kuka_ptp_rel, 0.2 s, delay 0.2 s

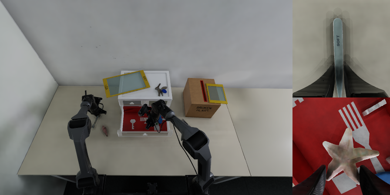R joints 36 114 -95 5 68 -27, 337 -33 141, 5 13 -99, 86 -51 -2, 42. L joints 9 133 -99 -3 59 23, 453 361 18, 4 -2 -100, -20 -98 1, 11. Camera -100 12 1055, 57 -1 -82, 1 -100 2

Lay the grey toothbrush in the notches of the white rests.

R: PTP_REL {A1 0.05, A2 -0.13, A3 -0.11, A4 0.00, A5 0.02, A6 -0.24}
R: GRIP(0.0)
L: PTP_REL {A1 -0.23, A2 -0.17, A3 0.44, A4 0.08, A5 -0.37, A6 -0.26}
L: GRIP(0.0)
